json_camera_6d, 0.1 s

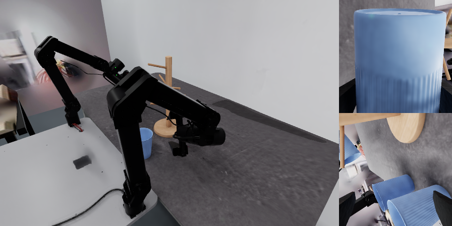R 1 70 710, -51 -1 86, 8 100 6, 87. L -195 -113 985, 78 61 -11, 31 -54 -78, 76. Camera 554, 0 -86 -52
{"right": {"position": [0.001, 0.070, 0.710], "rotation": [0.857, -0.096, 0.507, 0.078, 0.995, 0.056], "gripper": 0.087}, "left": {"position": [-0.195, -0.113, 0.985], "rotation": [0.538, -0.579, 0.612, 0.312, -0.537, -0.783], "gripper": 0.076}}

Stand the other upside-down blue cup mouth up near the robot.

{"right": {"position": [0.013, 0.061, 0.720], "rotation": [0.838, -0.310, 0.449, 0.250, 0.949, 0.190], "gripper": 0.088}, "left": {"position": [-0.204, -0.108, 0.963], "rotation": [0.532, -0.428, 0.731, 0.404, -0.630, -0.663], "gripper": 0.065}}
